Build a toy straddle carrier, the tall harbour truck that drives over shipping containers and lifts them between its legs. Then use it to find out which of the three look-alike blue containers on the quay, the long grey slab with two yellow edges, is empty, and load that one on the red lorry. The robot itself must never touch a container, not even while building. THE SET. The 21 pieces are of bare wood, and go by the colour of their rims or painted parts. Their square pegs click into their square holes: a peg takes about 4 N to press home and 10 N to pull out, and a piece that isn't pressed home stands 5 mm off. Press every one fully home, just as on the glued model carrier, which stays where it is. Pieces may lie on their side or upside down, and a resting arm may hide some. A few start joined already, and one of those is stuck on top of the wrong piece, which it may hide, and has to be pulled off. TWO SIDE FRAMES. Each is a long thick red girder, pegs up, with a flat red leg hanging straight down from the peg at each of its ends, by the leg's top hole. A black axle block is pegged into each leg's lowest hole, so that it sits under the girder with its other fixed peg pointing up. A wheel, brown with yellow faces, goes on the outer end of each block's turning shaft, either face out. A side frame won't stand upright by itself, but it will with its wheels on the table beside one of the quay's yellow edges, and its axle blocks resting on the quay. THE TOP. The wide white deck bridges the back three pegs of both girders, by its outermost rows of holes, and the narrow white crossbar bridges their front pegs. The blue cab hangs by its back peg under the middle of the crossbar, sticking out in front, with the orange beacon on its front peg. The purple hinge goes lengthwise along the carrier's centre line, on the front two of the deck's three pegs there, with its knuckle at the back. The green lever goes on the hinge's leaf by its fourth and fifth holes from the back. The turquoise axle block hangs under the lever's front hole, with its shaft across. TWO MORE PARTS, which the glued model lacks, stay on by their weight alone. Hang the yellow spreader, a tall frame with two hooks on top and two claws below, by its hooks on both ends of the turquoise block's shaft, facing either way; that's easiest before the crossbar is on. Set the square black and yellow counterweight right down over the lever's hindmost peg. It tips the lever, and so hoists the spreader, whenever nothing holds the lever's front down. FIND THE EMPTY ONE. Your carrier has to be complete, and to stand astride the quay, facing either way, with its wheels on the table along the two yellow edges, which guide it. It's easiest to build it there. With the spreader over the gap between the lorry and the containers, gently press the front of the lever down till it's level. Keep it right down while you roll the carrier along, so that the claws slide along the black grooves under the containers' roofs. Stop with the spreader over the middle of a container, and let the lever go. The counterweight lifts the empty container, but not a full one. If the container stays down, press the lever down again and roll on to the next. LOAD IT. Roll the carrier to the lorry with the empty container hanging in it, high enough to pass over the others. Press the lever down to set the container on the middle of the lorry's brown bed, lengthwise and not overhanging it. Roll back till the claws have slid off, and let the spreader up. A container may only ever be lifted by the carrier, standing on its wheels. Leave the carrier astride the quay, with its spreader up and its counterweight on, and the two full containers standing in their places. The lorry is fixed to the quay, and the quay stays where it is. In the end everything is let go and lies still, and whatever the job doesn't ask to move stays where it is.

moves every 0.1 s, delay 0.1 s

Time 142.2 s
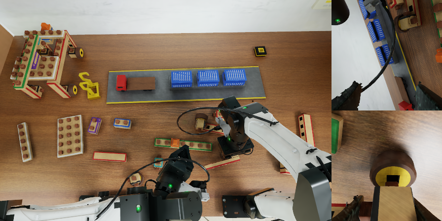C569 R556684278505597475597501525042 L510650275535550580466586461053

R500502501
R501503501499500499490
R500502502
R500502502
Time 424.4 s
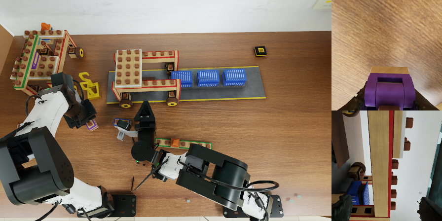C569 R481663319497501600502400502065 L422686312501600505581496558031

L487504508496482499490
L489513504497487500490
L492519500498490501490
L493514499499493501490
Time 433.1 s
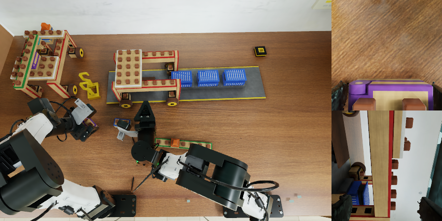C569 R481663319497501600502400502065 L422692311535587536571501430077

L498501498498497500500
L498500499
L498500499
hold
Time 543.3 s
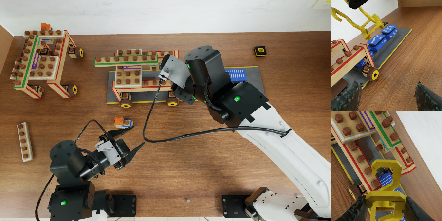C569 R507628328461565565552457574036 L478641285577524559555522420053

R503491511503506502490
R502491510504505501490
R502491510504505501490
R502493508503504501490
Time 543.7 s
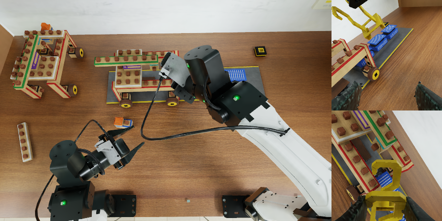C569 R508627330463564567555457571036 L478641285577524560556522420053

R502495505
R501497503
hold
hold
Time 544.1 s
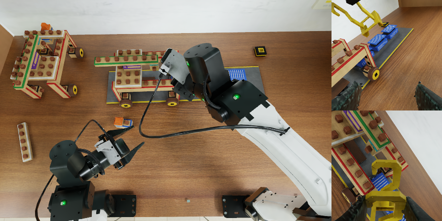C569 R508626331465563570557456569036 L478641285577524560556522420053

hold
R498497504501504503490
R497493508503509506490
R496491511503512508490
R496491511503514509490
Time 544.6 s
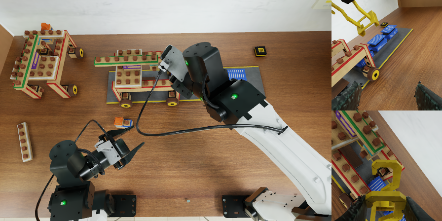C569 R507624333466559573562456565036 L478641285577523559555522420053

R497491511503514510490
R498491511504515510490
R498491511504515510490
R498491511503515511490
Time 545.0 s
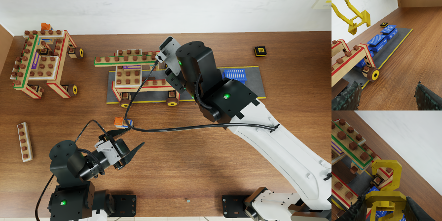C569 R505621337470552580575460553036 L478641285577523559555522420053

R498491511503514511490
R499491511504514512490
R498491510504514512490
R498492509504514512490
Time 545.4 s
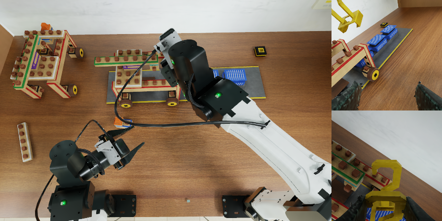C569 R504618342476545586585467541036 L478641285577523559555521419053

R498493510504513512490
R499494510504513512490
R499495510504513512490
R499496509504513512490
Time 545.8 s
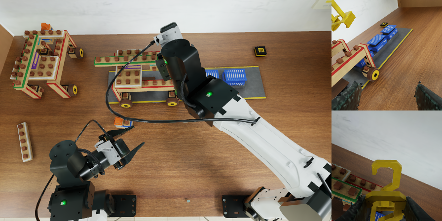C569 R502615346483536592594478526036 L478641285577523559555521419053

R499504508503513512490
R499511508502512511490
R499518508502512512490
R500523508502512512490
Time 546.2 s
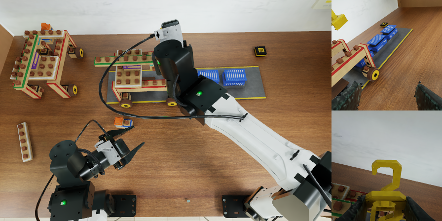C569 R501615350490529595599491514036 L478641285577523559555521419053

R501535505501510508490
R502547502499508504490
R503554499497505500490
R503555497496503498490
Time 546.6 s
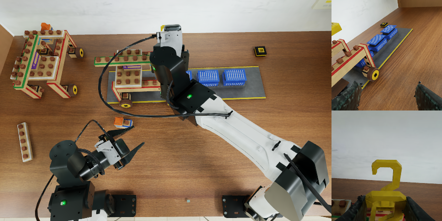C569 R500622352495523597600502505036 L478641285577523559555521419053

R503552495496501497490
R502551495496500497490
R500551495496500496490
R499552495496500496490
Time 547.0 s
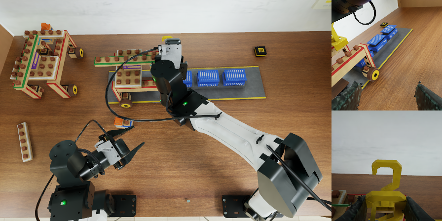C569 R500632353496523597600503504036 L478641285577523559555521419053

R495548494495500496490
R493544493495500496490
R495531493497500497490
R500522493497500497490
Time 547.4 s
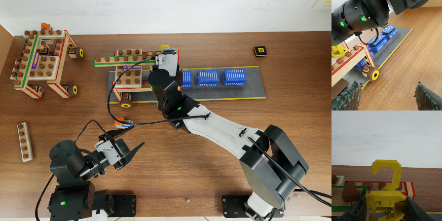C569 R497643352495524597600502504036 L478641285577523559555521419053

R504517494497501497490
R504515495497501497490
R504515495497501497490
R504515495497500497490
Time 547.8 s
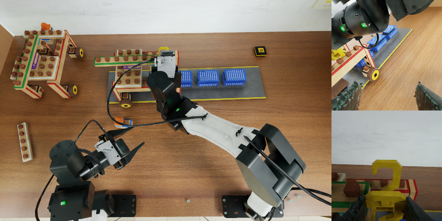C569 R497644352496524597600502504036 L478641285577523559555521419053

R503514495497500497490
R501509496
R500504498
R500503499
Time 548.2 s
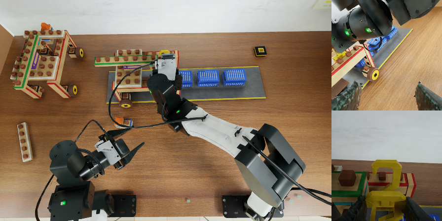C569 R498647351496526596600500504036 L478641285577523559555521419053

R501502500
R501502500
hold
hold
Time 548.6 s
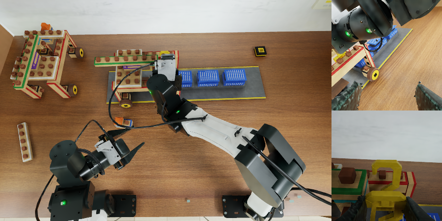C569 R498647351496527596600500504036 L478641285577523559555521419053

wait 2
R497502501500500501490
R493503501499500502490
R491502501
R488497501
R487489502503500503490
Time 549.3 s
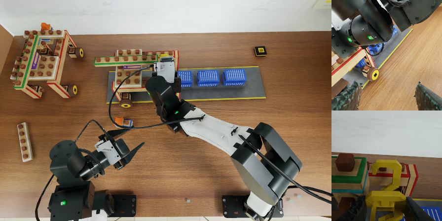C569 R497651350497530595600498504036 L478641285577523559555521419053

R486484504503500504490
R486483504503500504490
R485483503503500504490
R484484503503500503490
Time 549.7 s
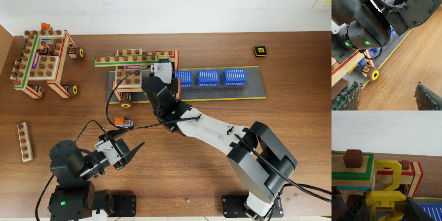C569 R495652350498530595600498503036 L478641285577523559555521419053

R483485503503499503490
R482485503503498504490
R482485502503498504490
R485485502503499504490
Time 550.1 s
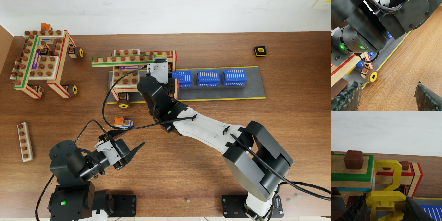C569 R492652350498530595600498503036 L478641285577523559555521419053

R489485503503499504490
R491485503503499503490
R492486503503499503490
R492485503503499503490
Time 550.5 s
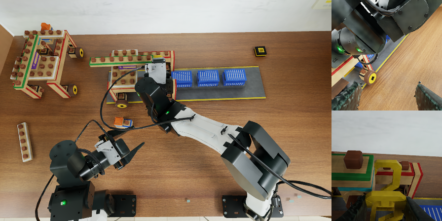C569 R491652350498530595600498503036 L478641285577523559555521419053

R492485503503499503490
R493487502502499503490
R495491501
R497496500
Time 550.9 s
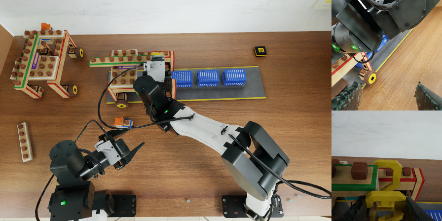C569 R490649351497528596600500503036 L478641285577523559555521419053

hold
hold
hold
hold
hold
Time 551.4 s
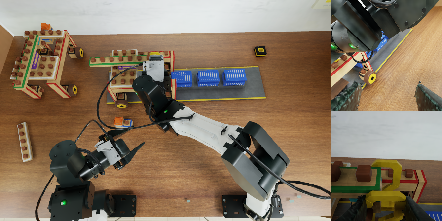C569 R489648351496528596600501504036 L478641285577523559555521419053

hold
R499499501500499501490
R497499501
R496499500500497502490
R495499500500497502490
R495500500500497502490
R495499500501497502490
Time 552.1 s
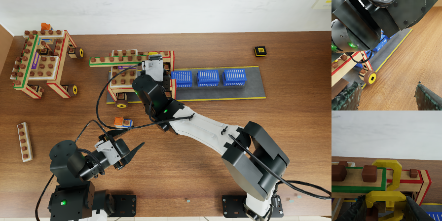C569 R488648351493528596600502506036 L478641285577523559555521419053

R495499500501497502490
R494499500500497502490
R494501499500496502490
R494500499500496502490
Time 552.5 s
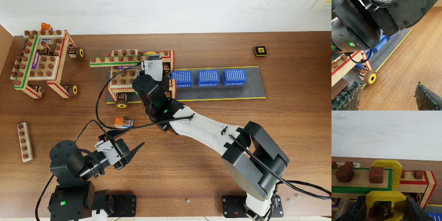C569 R486648351490528596600504509036 L478641285577523559555521419053

R495500500500497502490
R498500500
hold
hold
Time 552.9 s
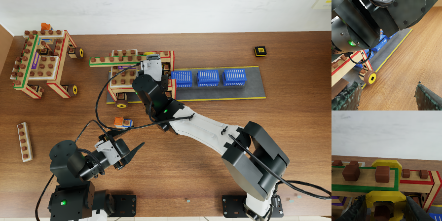C569 R485648350487528595599505512036 L478641285577523559555521419053

hold
hold
hold
hold
hold
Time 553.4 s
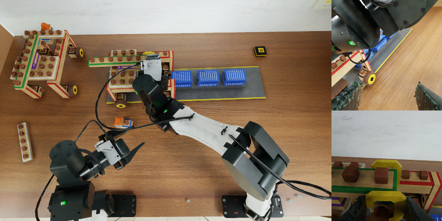C569 R484647350486528595599506512036 L478641285577523559555521419053

R501502499
R501502499
R501502499
R501502499
R501502499
R501502499
R501504499
R500505499
R500505499
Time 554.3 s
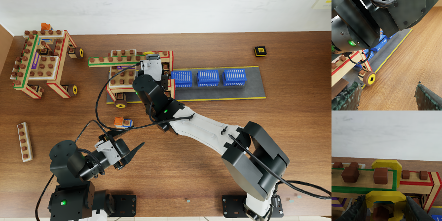C569 R484647350486527595599507512036 L478641285577523559555521419053

R500505499
R500507499
R500507499
R500508499
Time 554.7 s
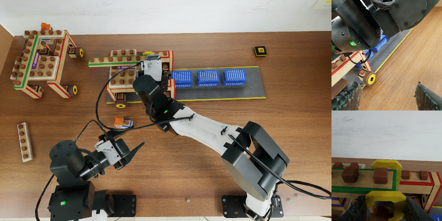C569 R484647350486527595599507512036 L478641285577523559555521419053

R500508499
R500509499
R500509499
R500510499
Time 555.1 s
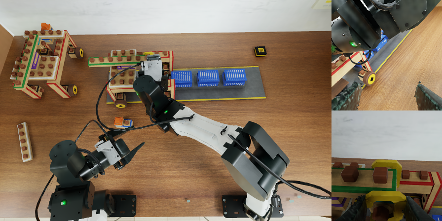C569 R484648350486527595599507512036 L478641285577523559555521419053

R500510500
R500511500
R499512500
R499514499
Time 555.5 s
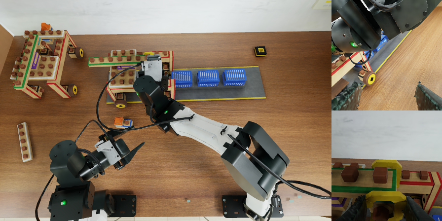C569 R484648350486526595599508512036 L478641285577523559555521419053

R500515499
R500515499
R500514500
R500514500
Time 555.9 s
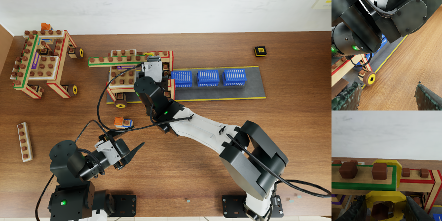C569 R484649350486526595599508512036 L478641285577523559555521419053

R500514499
R500514499
R500515500
R499513500
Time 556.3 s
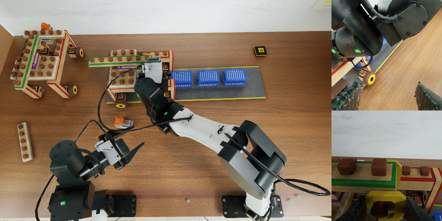C569 R484650350486526595599508512036 L478641285577523559555521419053

R499512500499501498490
R500511500
R500510499
R500509499
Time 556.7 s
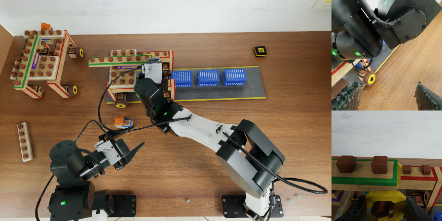C569 R484651351486526596599508512036 L478641285577523559555521419053

R500509499
R500508499
R501506499
R501503499
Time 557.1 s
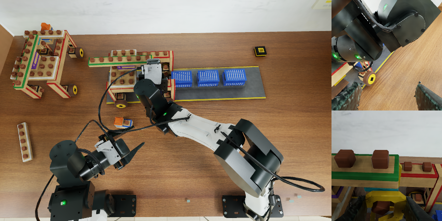C569 R484653350486527595599507512036 L478641285577523559555521419053

R501502500
R501502500
hold
hold
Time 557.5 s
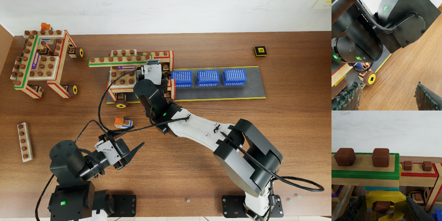C569 R484653350487527595599507512036 L478641285577523559555521419053

hold
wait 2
R500500500500500500508
hold
R500500500500500500514
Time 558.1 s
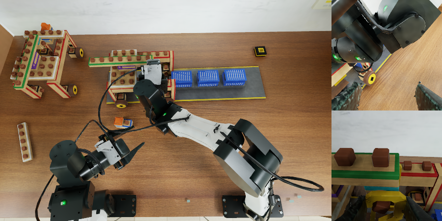C569 R484653350487527595599507512036 L478641285577523559555521419053

R500500500500500500512
R500500500500500500507
hold
hold
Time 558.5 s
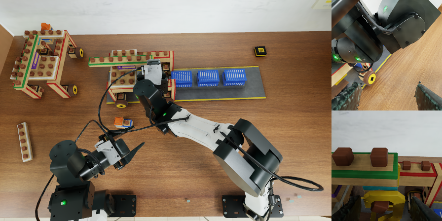C569 R484653350488527596599506511048 L478641285577523559555521419053

hold
R501491489501499501500 L496503497496496500533
R503482478501499502500 L492505493491492500533
R503477471502499503500 L487506492487487501515
R504469469503500504500 L484502493486484502500
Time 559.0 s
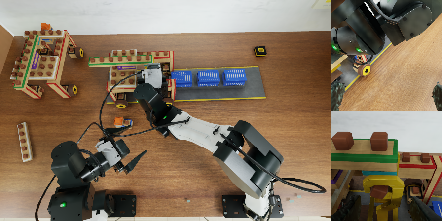C569 R485655347487528595599505512048 L477645283575530559558511420085

R505471474503501504500 L482502499485483503500
R507473478502502504500 L480505504483482504500
R506482487502502503500 L478511510481481506500
R505489494501502502500 L476516515479480507500
